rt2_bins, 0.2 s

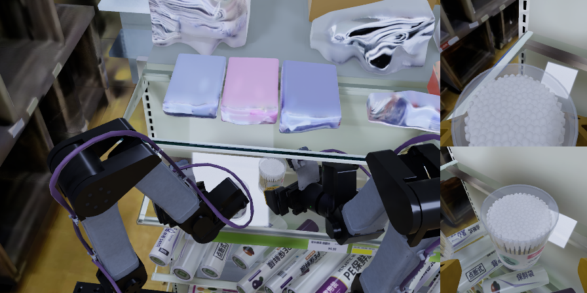R 305 -72 68, 69 58 -43, 64 -77 0, 83. L 254 173 55, 75 49 -44, 54 -84 0, 61. Camera -354 -2 846, 69 8 -71, 12 -99 0

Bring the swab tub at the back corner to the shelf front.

0 128 128 128 128 127 128 24 128 128 128 128 128 128 112
